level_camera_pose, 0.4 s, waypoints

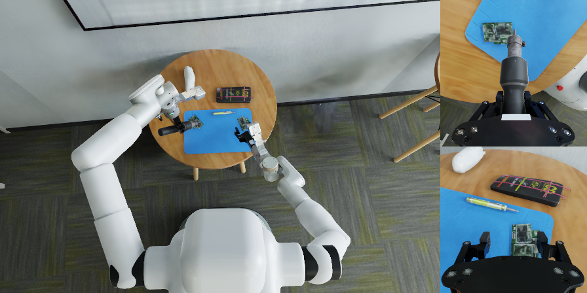R 83 1274 482, -35 43 83, 92 0 39, 55. L -185 1180 448, 4 100 -6, 62 -8 -78, 29. Camera 1319, -1 95 30, 100 2 0
R521818370465543583592500539055 L454795362504600494562492422029

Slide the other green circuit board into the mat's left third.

R526820370467542584593500536054 L454795362504600494562492422000
